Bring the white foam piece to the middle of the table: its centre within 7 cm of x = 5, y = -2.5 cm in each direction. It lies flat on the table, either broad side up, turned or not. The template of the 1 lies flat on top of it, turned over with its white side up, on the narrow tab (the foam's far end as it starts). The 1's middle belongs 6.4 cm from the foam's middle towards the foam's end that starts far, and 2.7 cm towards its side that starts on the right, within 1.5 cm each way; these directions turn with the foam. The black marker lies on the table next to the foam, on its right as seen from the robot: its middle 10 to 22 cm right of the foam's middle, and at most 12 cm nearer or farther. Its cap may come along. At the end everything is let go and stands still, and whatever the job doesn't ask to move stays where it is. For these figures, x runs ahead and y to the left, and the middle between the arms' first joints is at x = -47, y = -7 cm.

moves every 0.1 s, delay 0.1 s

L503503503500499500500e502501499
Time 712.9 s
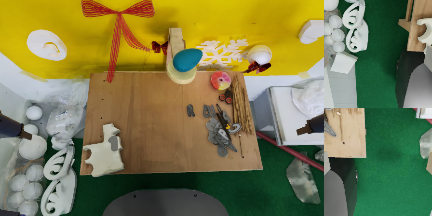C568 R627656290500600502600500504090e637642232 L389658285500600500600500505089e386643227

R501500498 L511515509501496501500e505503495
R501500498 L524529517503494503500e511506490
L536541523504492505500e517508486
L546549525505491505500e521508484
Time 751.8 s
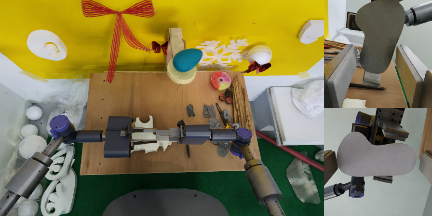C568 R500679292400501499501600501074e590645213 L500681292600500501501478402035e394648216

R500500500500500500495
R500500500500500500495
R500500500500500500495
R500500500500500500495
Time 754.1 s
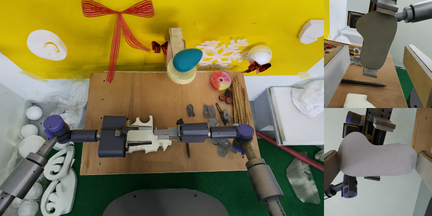C568 R500682293401516498516599502068e591646212 L495680292600500501501479402049e391648215

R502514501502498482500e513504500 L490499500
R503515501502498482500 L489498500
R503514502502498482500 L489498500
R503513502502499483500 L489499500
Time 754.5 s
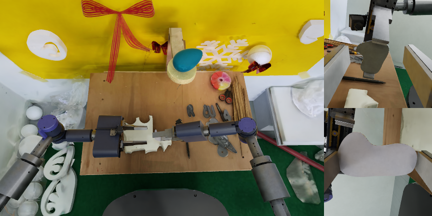C568 R501688293409542496542591505068e594647212 L491680292600500501501479402049e388648214

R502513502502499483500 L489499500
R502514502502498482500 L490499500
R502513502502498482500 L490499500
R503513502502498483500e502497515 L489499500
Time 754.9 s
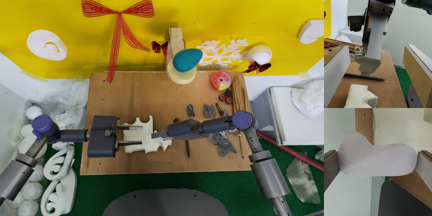C568 R502694294423564496564577508068e594646216 L486679292600500501501479402049e385648214

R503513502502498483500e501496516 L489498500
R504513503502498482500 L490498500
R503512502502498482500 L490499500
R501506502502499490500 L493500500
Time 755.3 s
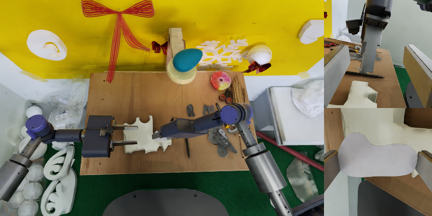C568 R504700295443582496581557511068e593644222 L482678292600500501501479402049e383648213

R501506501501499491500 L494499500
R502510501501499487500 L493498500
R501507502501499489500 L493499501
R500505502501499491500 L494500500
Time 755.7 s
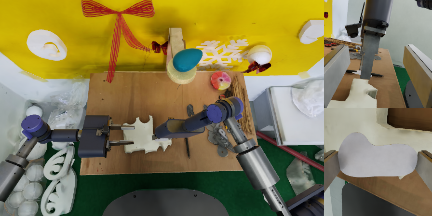C568 R504703295455589497588545513068e590642227 L480678292600500501501479402049e382648212

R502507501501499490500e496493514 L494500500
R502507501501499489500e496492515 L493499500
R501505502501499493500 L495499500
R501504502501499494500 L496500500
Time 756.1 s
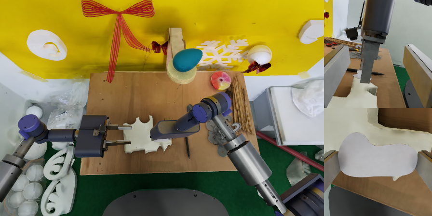C568 R505705296468595498594532515068e587639231 L477678292600500501501479402049e380647212

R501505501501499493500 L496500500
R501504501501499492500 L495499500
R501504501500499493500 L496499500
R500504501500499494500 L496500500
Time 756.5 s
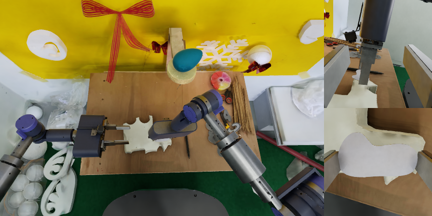C568 R506708296478598498596522516068e583636234 L476677292600500501501479402049e380647212

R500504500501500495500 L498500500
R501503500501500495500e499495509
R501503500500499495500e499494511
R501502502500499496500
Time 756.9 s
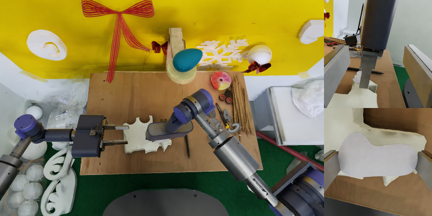C568 R505709295485599499597515517068e581634236 L475677292600500501501479402049e379647212

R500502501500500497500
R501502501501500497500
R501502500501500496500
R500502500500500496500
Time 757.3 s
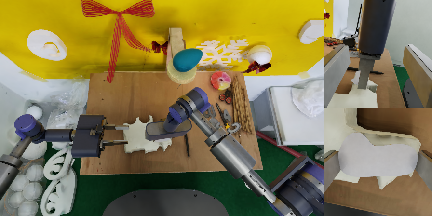C568 R507711296491600500598509517068e579632239 L475677292600500501501479402049e379647212

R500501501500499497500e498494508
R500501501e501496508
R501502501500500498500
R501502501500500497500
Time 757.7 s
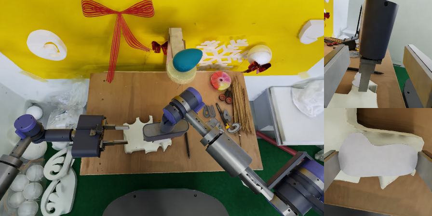C568 R506711296494600499598506517068e578629240 L475677292600500501501479402049e379647212

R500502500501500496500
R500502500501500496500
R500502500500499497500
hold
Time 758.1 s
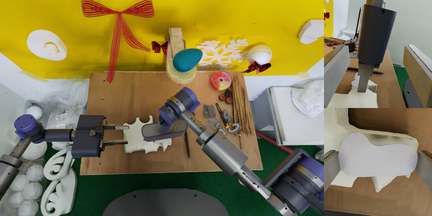C568 R507713296499600500598501518068e576628241 L475677292600500501501479402049e379647212

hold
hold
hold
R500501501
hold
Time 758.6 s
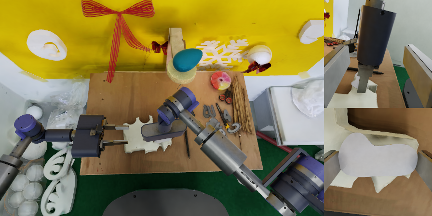C568 R507713296500600500598500518068e575627242 L475677292600500501501479402049e379647212

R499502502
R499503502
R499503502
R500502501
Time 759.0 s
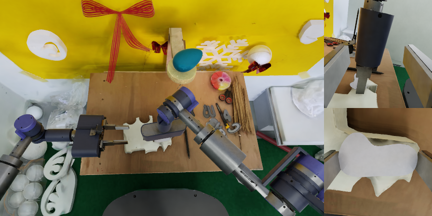C568 R507714297500600500598500518068e574626242 L475677292600500501501479402049e379647212

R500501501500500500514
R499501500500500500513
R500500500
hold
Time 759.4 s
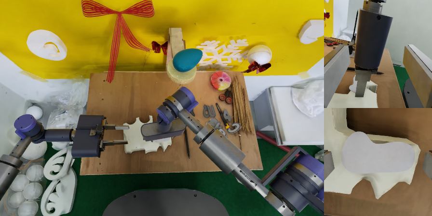C568 R507714297500600500598500518082e574626242 L475677292600500501501479402049e379647212

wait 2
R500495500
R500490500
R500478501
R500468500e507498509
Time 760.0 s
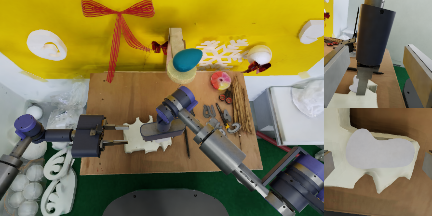C568 R506709296500600499598500519082e575626243 L475677292600500501501479402049e379647212

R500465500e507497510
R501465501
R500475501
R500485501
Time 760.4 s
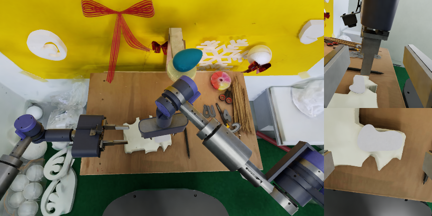C568 R506695297499600500598500519082e576625245 L475677292600500501501479402049e379647212

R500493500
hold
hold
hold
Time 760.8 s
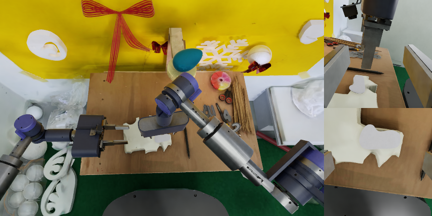C568 R506694297500600500598500518082e576625246 L475677292600500501501479402049e379647212

hold
hold
hold
hold
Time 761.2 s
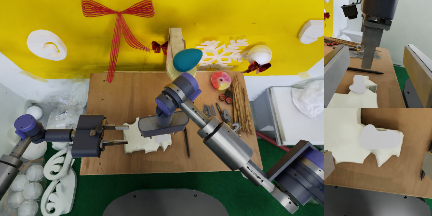C568 R506694297500600500598500518082e576625246 L475677292600500501501479402049e379647212

hold
hold
hold
hold
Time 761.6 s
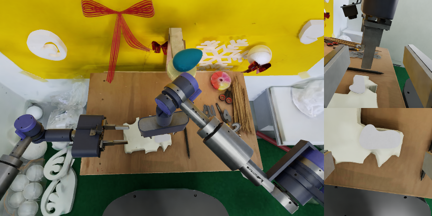C568 R506694297500600500598500518082e576625246 L475677292600500501501479402049e379647212

hold
hold
hold
hold
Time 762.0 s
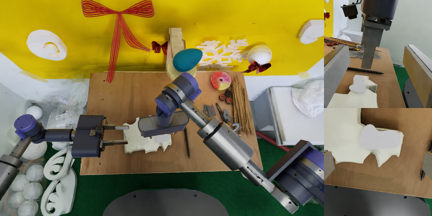C568 R506694297500600500598500518082e576625246 L475677292600500501501479402049e379647212

done
